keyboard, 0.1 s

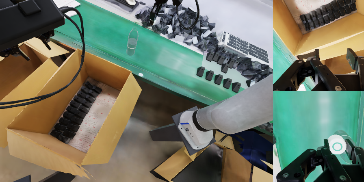R 175 455 628, 0 100 0, -43 0 -90, 33. L -216 297 221, -7 99 11, -73 2 -68, 52. Camera 715, 16 91 38, 98 -18 0

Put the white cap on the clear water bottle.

R> a9 r4 s3 x33 L> d11 w6 k1 q1
